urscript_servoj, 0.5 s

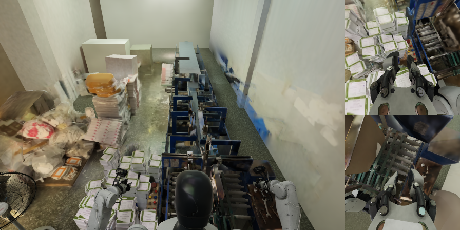R joints -91 -16 129 -97 -2 -21 77, 436 -497 540, 68 27 -68, 36 -93 -1, 26. L joints 101 -38 -143 -133 8 -1 -77, 377 376 576, 79 -26 -56, -29 -96 3, 19. Camera -373 61 1634, 83 2 -55, 3 -100 0
servoj([-1.5800, -0.2845, 2.2593, -1.6977, -0.0326, -0.3682, 1.3441]) # right
rq_move(200) # right
servoj([1.7646, -0.6686, -2.5015, -2.3137, 0.1331, -0.0244, -1.3379]) # left
rq_move(215) # left

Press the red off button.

servoj([-1.7392, -0.2615, 2.3310, -1.5780, -0.0668, -0.4673, 1.3544]) # right
rq_move(204) # right
servoj([1.7778, -0.1511, -2.2332, -2.3234, -0.0102, 0.4355, -1.2040]) # left
rq_move(255) # left
